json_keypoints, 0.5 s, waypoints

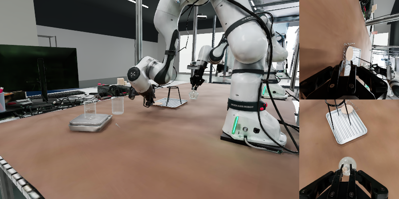R 452 -45 90, 10 32 -94, 95 -32 -1, 24. L 535 402 65, 25 -81 -53, 16 -50 85, 30. Camera -121 1322 310, 58 -78 -21, -80 -60 0
{"right": {"points": [439.3, -84.3, 202.9, 431.0, -38.2, 90.2, 472.4, -52.5, 89.9]}, "left": {"points": [504.4, 499.3, 128.4, 538.7, 389.4, 86.3, 530.6, 414.5, 43.8]}}

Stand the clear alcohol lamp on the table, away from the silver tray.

{"right": {"points": [439.4, -84.2, 203.0, 419.7, -34.2, 90.4, 484.3, -56.3, 90.0]}, "left": {"points": [504.4, 499.4, 128.6, 538.8, 389.6, 86.3, 530.8, 414.5, 44.2]}}
